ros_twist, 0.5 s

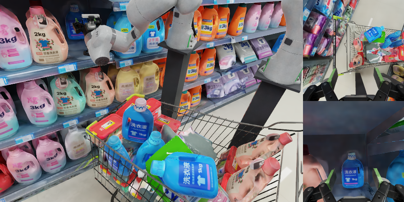R 312 -725 1127, -47 -83 31, -87 49 0, 88. L 349 342 1405, 48 0 -88, 2 -100 2, 88. Camera 1058 193 1454, -68 -40 -61, -56 83 8

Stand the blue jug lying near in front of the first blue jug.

right_twist: {linear: {x: 0.059, y: 0.135, z: 0.007}, angular: {x: 0.20, y: -0.12, z: 0.00}}
right_gripper: {position: 0.088}
left_twist: {linear: {x: 0.000, y: 0.000, z: 0.000}, angular: {x: 0.00, y: 0.00, z: 0.00}}
left_gripper: {position: 0.088}
